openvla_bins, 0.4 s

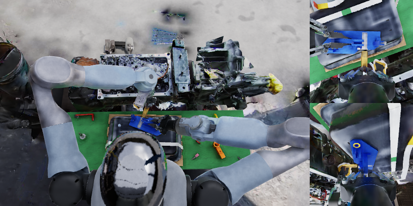R -25 98 1148, -72 -1 69, -36 86 -36, 12. L -40 18 1203, -1 38 93, -94 -33 13, 11. Camera 1726, 1 -38 -92

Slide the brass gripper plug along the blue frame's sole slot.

128 128 128 128 128 128 0 127 132 127 128 128 128 0
